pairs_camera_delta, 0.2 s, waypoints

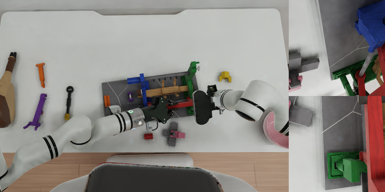R 238 4 828, -2 -4 100, -14 -99 -5, 0. L 101 35 760, 84 -20 50, -13 -97 -18, 12. Camera 861, -2 -22 -98

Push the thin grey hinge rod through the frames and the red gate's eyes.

R: position x=+0 y=+0 z=+0 | L: position x=+1 y=+7 z=+2 rotation rx=+4.4 ry=-0.7 rz=-0.5 grip=-6
